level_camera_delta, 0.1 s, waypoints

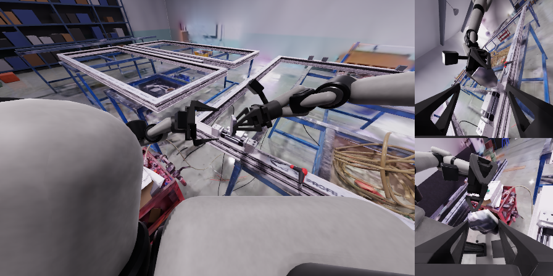R 92 246 296, -91 38 -14, 5 46 89, 56. L 24 236 289, 100 0 0, 0 71 -71, 89. Base. Camera 664, 0 72 70, 100 0 0

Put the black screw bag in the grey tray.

R494496493501496502469 L500499500500500500501 B500500500
